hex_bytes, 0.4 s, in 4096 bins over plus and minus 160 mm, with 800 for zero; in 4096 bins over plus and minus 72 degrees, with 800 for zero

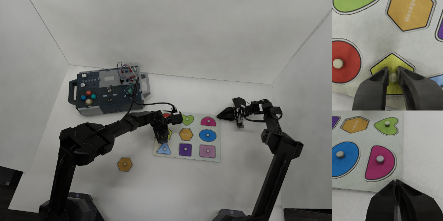R 278 918 417, -85 52 0, 1 1 100, 0. L 10 913 331, 33 94 5, 20 -2 -98, 11. Camera 934, 1 90 44, 100 -1 0

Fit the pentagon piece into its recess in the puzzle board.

8017FD800800800800FFF7EF7FC81E80280380088F
